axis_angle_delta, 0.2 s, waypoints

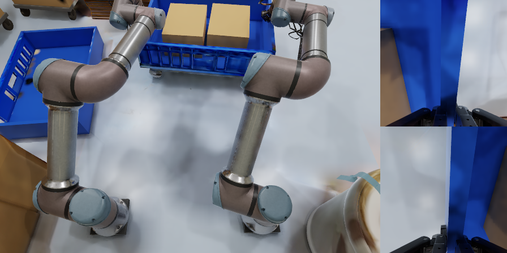R 901 -452 235, 42 -6 -91, 14 99 1, 9. L 907 202 237, 42 -5 -91, 14 99 1, 10. Camera -150 -43 1012, 49 1 -87, -1 -100 -2

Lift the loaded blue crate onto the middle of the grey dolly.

right position: 0.8 -0.4 0.9; rotation: -0.20 -0.98 -0.02 0.9; gripper: 0.0
left position: 0.9 -0.5 0.8; rotation: -0.33 -0.94 -0.04 0.9; gripper: 0.0
